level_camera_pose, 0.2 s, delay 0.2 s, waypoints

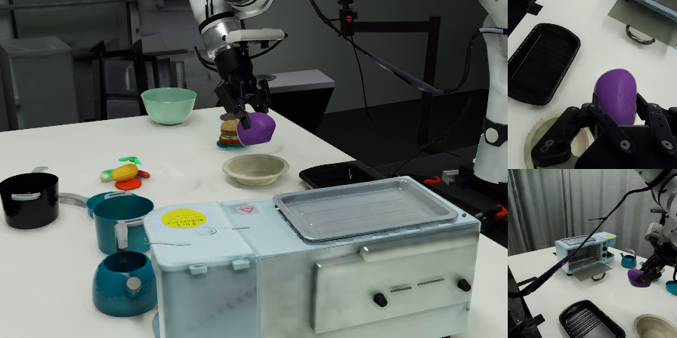R 6 399 1294, 35 82 -45, -69 -10 -72, 54. Camera 578, 0 36 93, 100 0 0
R501600574535582455431490428054

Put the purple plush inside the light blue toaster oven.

R508600554535579449424492435014
